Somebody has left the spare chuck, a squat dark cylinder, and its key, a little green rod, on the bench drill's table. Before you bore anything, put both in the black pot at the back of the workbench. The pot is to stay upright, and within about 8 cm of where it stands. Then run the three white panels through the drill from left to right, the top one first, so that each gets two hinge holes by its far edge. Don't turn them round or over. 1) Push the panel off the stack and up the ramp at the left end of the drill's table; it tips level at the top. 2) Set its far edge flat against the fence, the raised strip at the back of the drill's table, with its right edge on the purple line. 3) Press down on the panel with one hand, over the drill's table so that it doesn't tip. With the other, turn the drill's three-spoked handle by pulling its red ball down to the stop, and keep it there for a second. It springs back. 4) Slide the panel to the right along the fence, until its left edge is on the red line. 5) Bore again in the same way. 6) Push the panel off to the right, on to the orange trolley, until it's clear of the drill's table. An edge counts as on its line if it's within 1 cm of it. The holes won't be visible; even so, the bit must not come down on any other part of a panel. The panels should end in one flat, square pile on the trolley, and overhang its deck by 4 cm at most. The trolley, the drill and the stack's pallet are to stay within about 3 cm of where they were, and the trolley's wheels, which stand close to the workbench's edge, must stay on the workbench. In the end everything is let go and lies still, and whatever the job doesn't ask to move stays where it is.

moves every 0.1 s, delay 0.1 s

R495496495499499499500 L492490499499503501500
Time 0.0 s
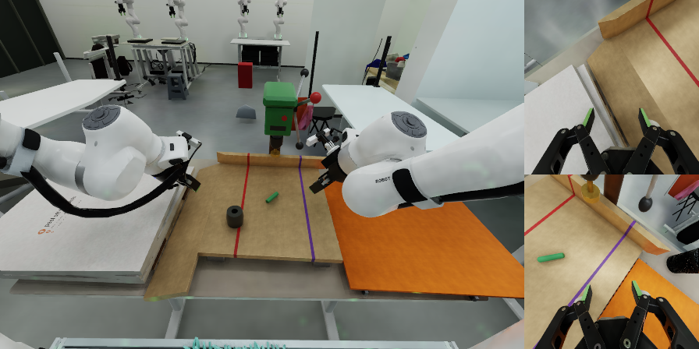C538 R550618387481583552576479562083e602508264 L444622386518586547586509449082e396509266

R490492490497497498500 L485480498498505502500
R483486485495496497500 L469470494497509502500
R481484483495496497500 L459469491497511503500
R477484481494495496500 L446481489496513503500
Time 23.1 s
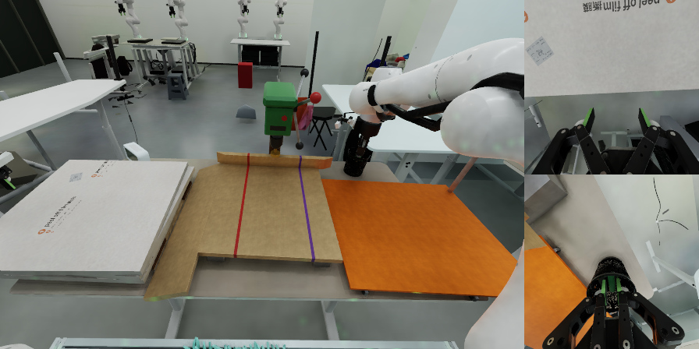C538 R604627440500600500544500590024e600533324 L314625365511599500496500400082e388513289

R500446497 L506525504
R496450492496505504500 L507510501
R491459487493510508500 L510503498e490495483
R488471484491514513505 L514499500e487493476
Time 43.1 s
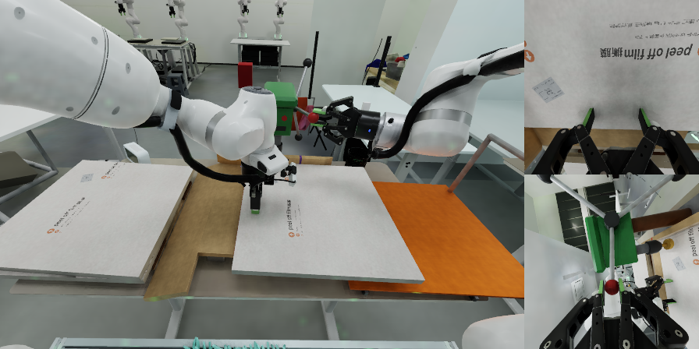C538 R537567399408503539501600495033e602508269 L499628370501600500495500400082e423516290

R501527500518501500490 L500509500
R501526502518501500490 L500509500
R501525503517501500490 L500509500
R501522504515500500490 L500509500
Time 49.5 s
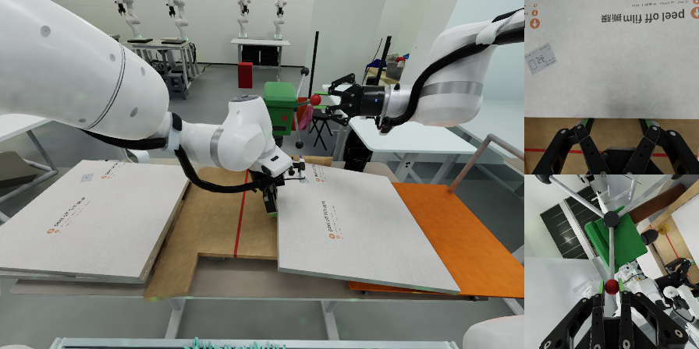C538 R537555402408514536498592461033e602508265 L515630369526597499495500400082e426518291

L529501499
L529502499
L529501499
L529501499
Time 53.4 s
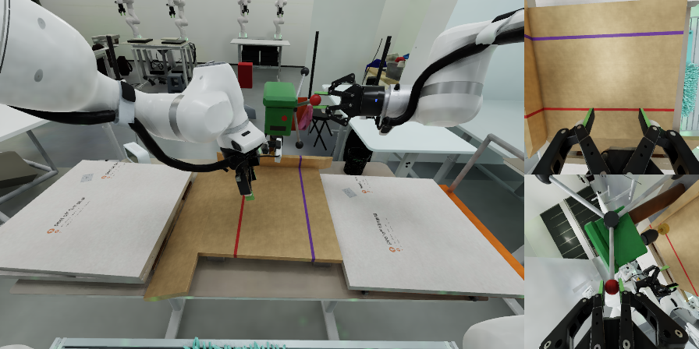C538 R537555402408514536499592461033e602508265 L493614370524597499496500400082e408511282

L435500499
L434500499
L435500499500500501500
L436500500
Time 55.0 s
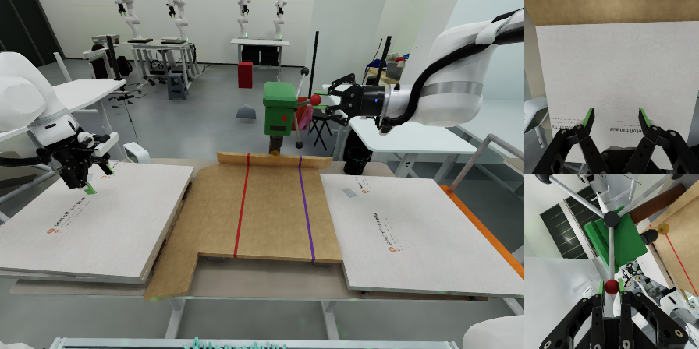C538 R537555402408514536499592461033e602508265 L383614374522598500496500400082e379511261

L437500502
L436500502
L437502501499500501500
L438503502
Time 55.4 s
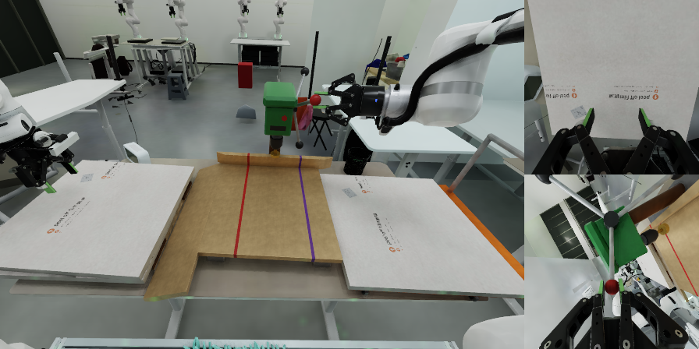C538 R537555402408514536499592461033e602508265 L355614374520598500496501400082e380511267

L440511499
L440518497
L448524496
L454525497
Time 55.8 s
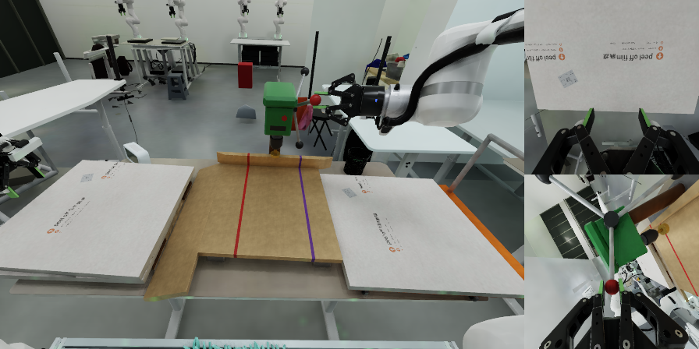C538 R537555402408514536499592461033e602508265 L329620373519598499496500400082e385512283

L468520497
L477513497
L492504500
L498501500e496500499
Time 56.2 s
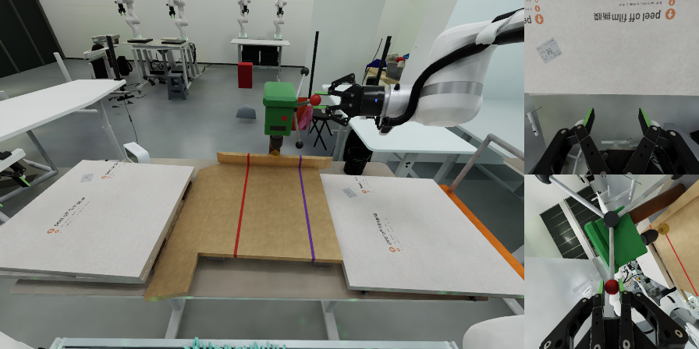C538 R537555402408514536499592461033e602508265 L316627372519598499496500400082e389517300

L503500501e497498495
hold
hold
L502501500
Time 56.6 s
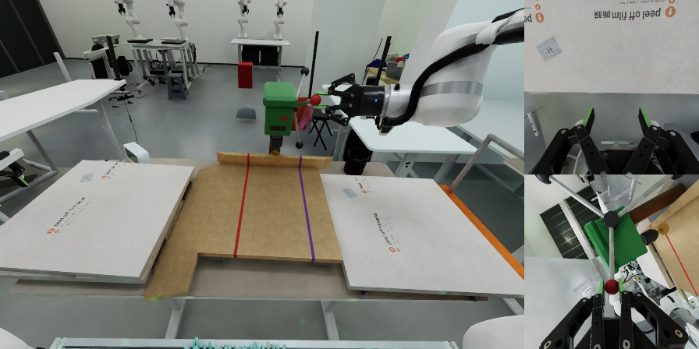C538 R537555402408514536499592461033e602508265 L316627372520598499496500400082e388517300

hold
hold
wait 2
L503513500
L507526501
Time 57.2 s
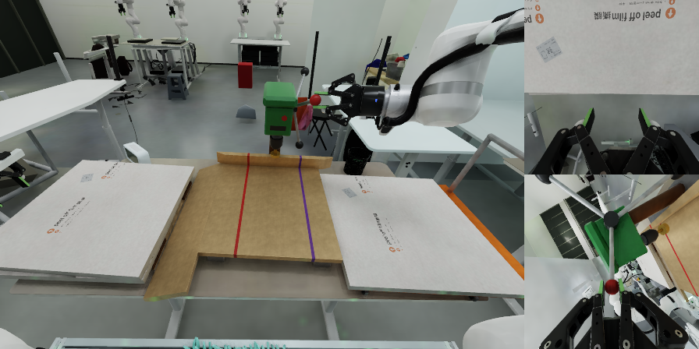C538 R537555402408514536499592461033e602508265 L317628372520598499496500400082e389517300

L509529502
L508522502500501501500
L509507501e497497493
L511502500e496494486
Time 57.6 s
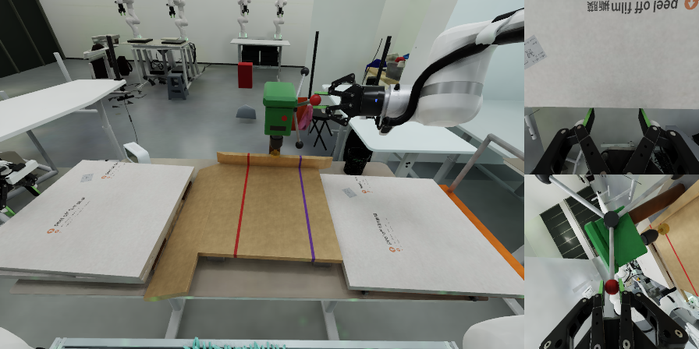C538 R537555402408514536499592461033e602508265 L320637372519598498495499400082e389518303

L513499499
L515500498
L522502499
L525501500
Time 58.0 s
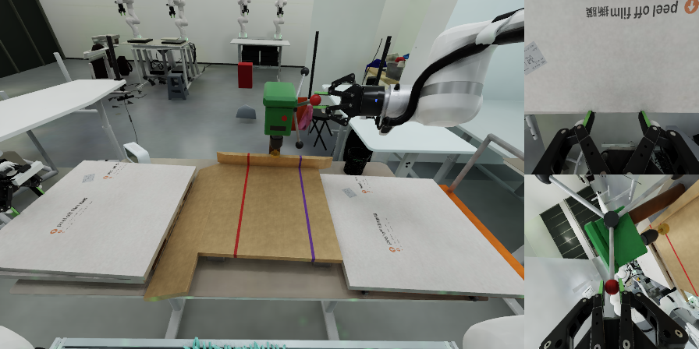C538 R537555402408514536499592461033e602508265 L325637372519598499495500400082e388516298

L524500499
L520500498
L516501498
L516501498
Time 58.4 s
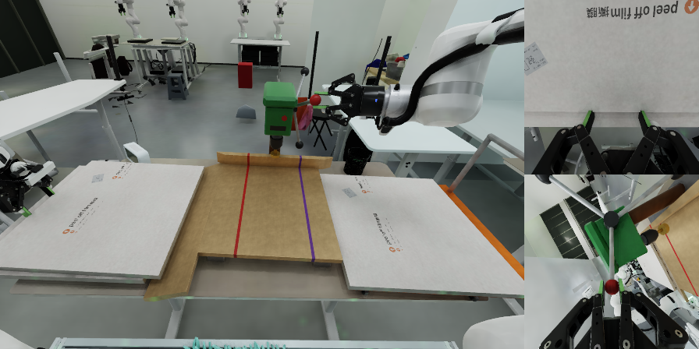C538 R537555402408514536499592461033e602508265 L332637372519598499495500400082e388514292

L518501499
L518501499
L517501499
L518501499
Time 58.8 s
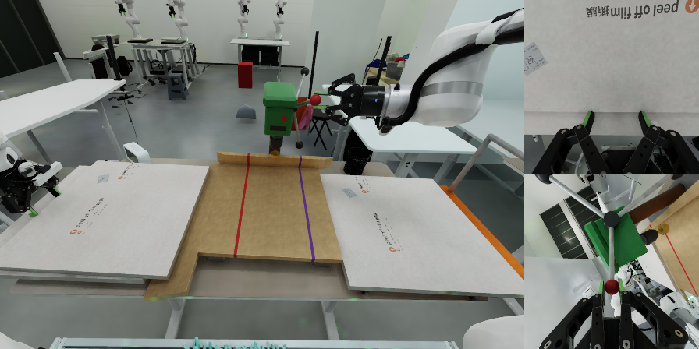C538 R537555402408514536499592461033e602508265 L337637372518598499495500400082e387513288

L523501499
L524501499
L523501499
L523501499
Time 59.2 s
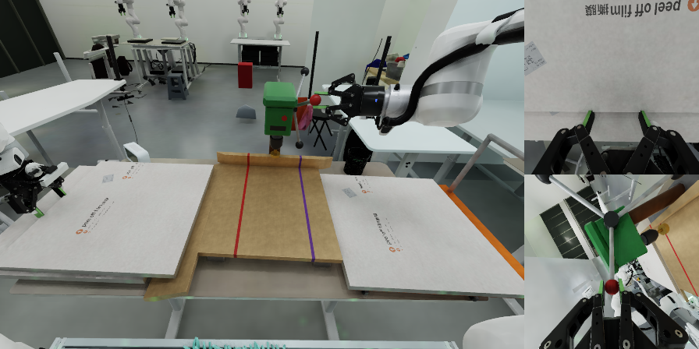C538 R537555402408514536499592461033e602508265 L342637371518598499495500400082e386512284

L523502499
L522501499
L522501499
L523501499
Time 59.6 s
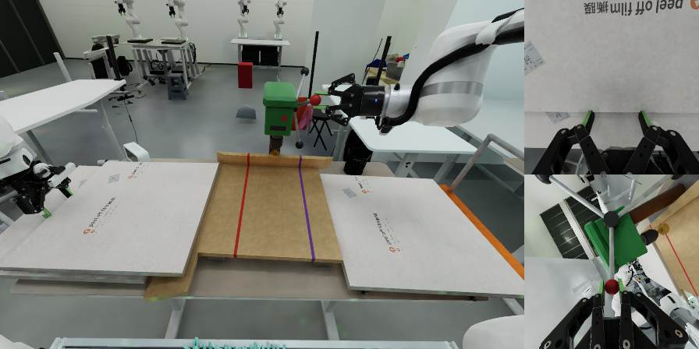C538 R537555402408514536499592461033e602508265 L347637371518598499495500400082e385511281

L524501499
L524501499
L528501499
L529501500
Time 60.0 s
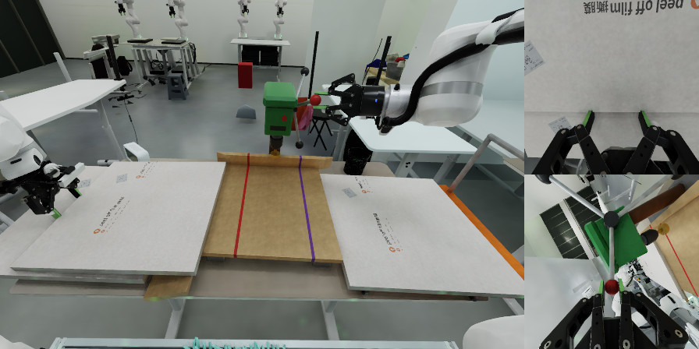C538 R537555402408514536499592461033e602508265 L355637371519598499495500400082e385511277

L531501500
L532501500
L530501500
L531501500
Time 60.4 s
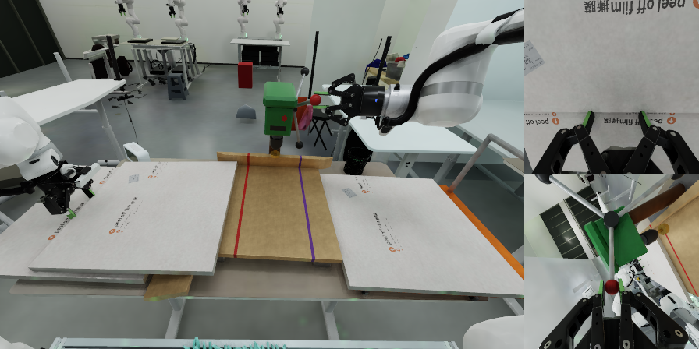C538 R537555402408514536499592461033e602508265 L366637371519598499495500400082e384510274

L531501500
L531501500
L531501499
L531500499
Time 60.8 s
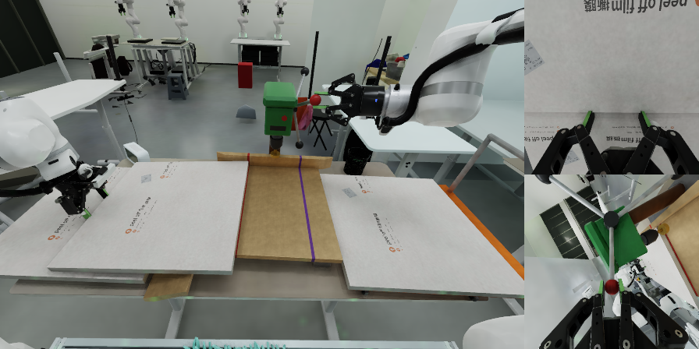C538 R537555402408514536499592461033e602508265 L377637371519598499495500400082e384510272

L532500500
L531500500
L531501500
L532500500
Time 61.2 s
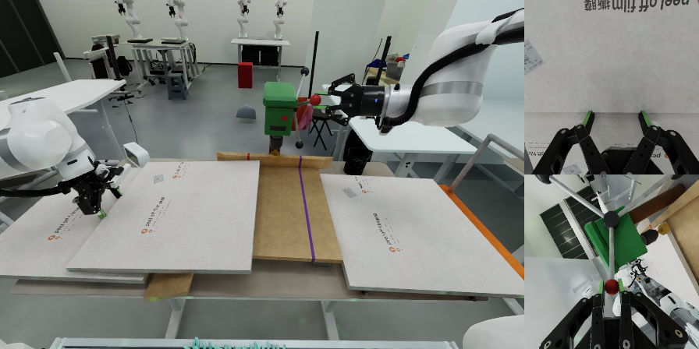C538 R537555402408514536499592461033e602508265 L388637371518598499495500400082e385510271

L532500500
L532500500
L531501500
L531501500
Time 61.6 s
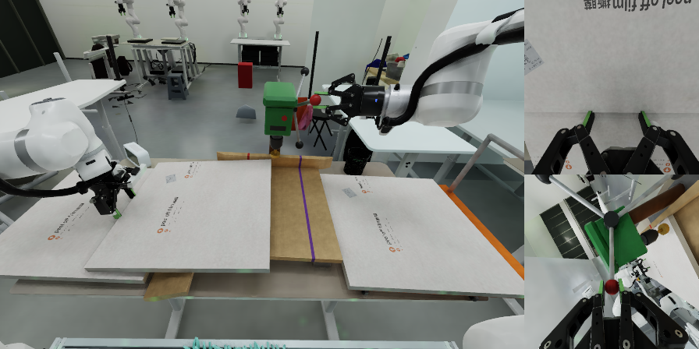C538 R537555402408514536499592461033e602508265 L399637371518598499495500400082e386510271

L525498500
L519496500
L514494500
L514491499
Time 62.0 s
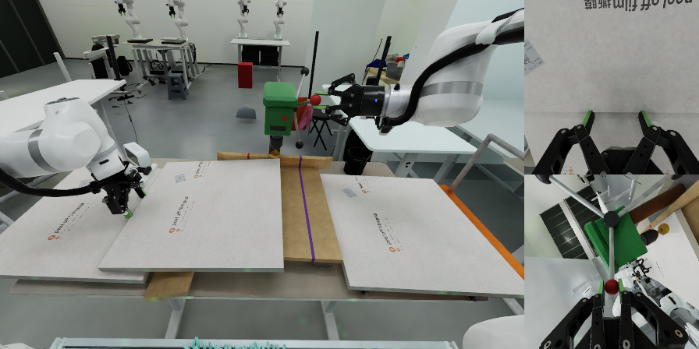C538 R537555402408514536499592461033e602508265 L406636372518598499495500400082e387510271

L515490500
L515491499
L515493499
L516494499
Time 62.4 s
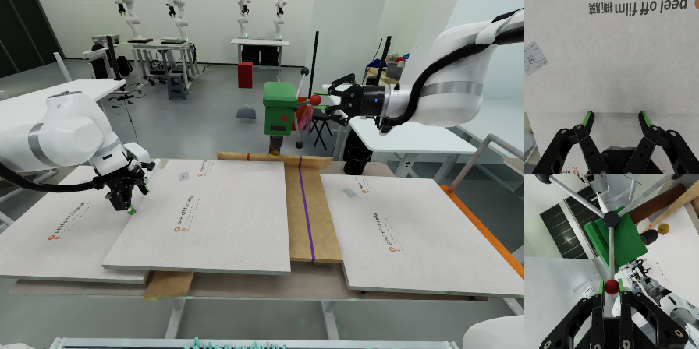C538 R537555402408514536499592461033e602508265 L410633372519598499495500400082e386510269

L523496499
L528499499
L532501500
L530502501
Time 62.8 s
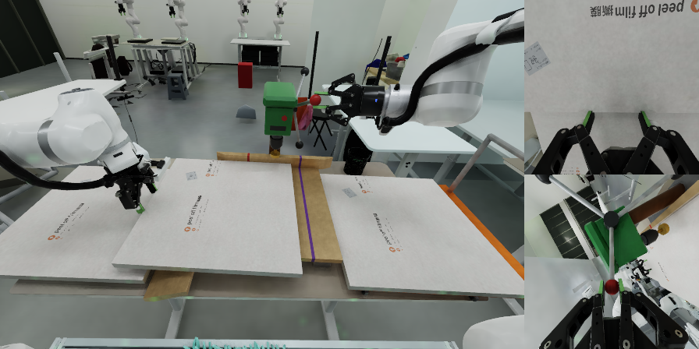C538 R537555402408514536499592461033e602508265 L418631371519598499495500400082e387510269

L522501501
L517499501
L507485500500499502500
L501471500500499504500
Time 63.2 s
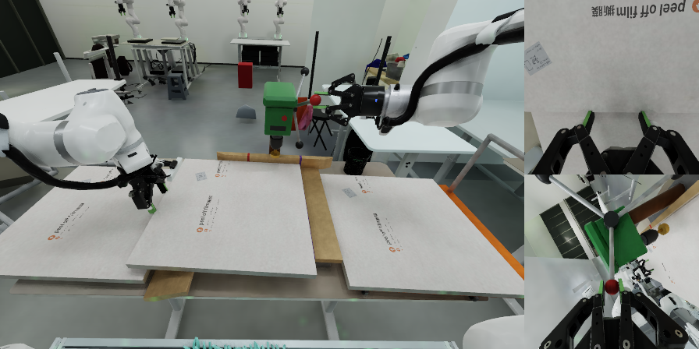C538 R537555402408514536499592461033e602508265 L425630372518598499495500400082e389510270

L520470499500499505500
L537483498499500505500
L559499500499500506500
L564501503500500506500
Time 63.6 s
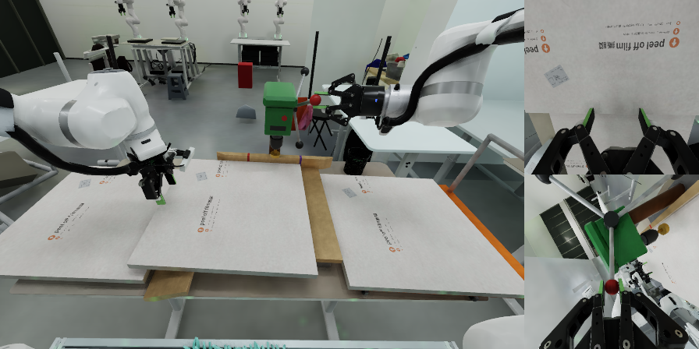C538 R537555402408514536499592461033e602508265 L436621371512599500495501400082e390509268

L564500502500500506500
L563500501499499506500
L555502502499499506500
L549504502500500505500
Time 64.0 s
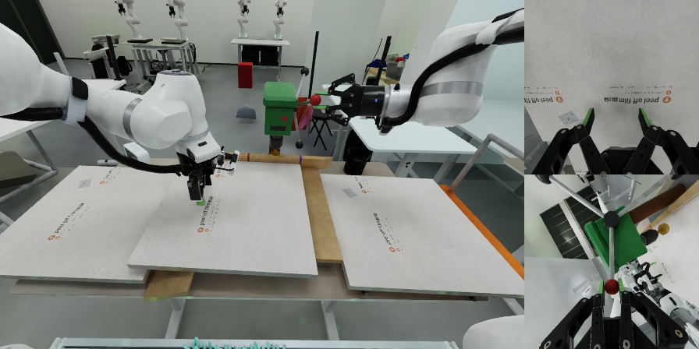C538 R537555402408514536499592461033e602508265 L463621371504600500495500400082e401510277

L527512501500500503500
L511518501
L498515502
L500508501
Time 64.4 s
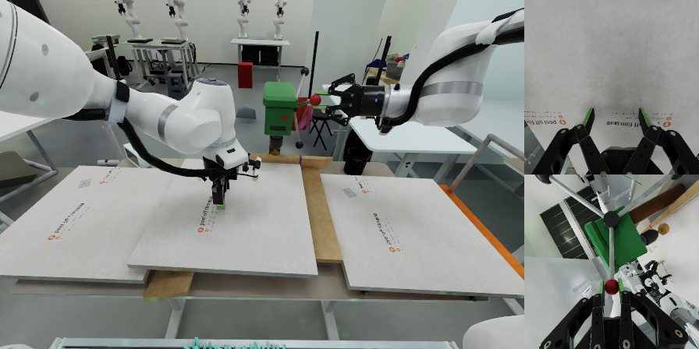C538 R537555402408514536499592461033e602508265 L474625371500600501495501400082e409511283

L501504499
L501505499
L500506500
L500507500
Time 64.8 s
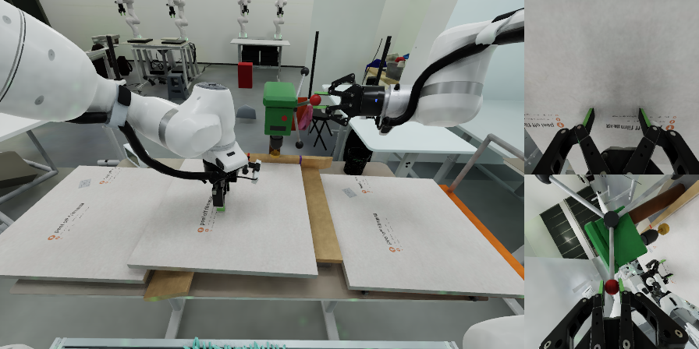C538 R537555402408514536499592461033e602508265 L474627371500600501495501400082e409512284

L500508500
L500510500
L501508500
L501508500
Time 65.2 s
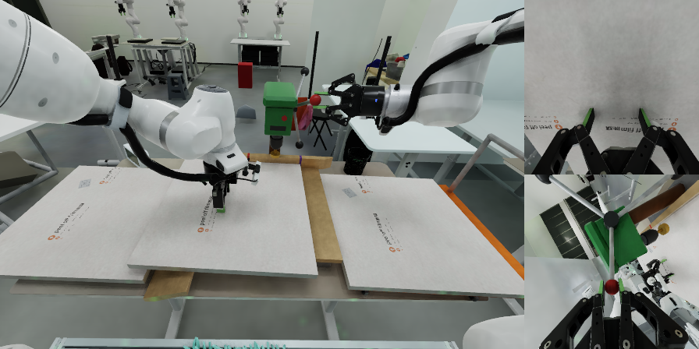C538 R537555402408514536499592461033e602508265 L473628371500600501495501400082e409512284

L501508500
L501508500
L501508500
L501508500
L501508500
L501508500
R500505499503501500490 L501508500
R500509497507501500490 L501508500
R500517495513501500490 L501508500
R500521494516501500490 L501508500
R500525494518501500490 L501508500
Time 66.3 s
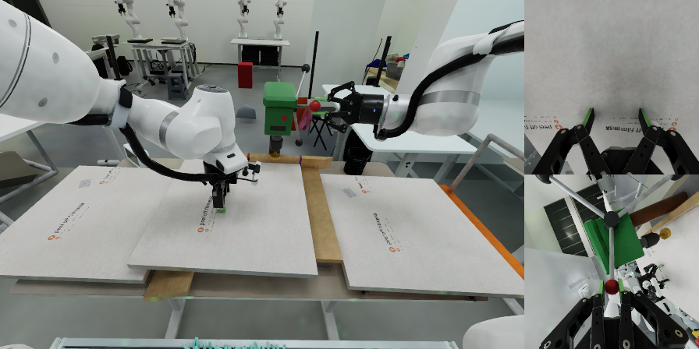C538 R537560400408510538500597474033e602508266 L473628371500600501495501400082e409512284

R500525495519500500490 L501508500
R500526497519500500490 L501508500
R500526499519500501490 L501508500
R500526501518501501490 L501508500
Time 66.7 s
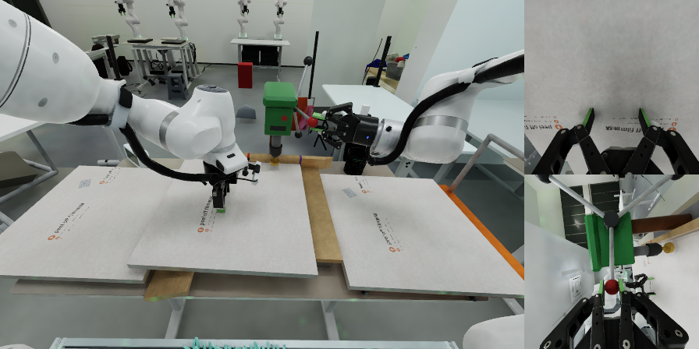C538 R537570398408500539501600502033e602509271 L473628371500600501495501400082e409512284

R500526502518501501490 L501508500
R500523503517501500490 L501508500
R500520504514500500490 L501508500
R500513503509500500490 L501508500
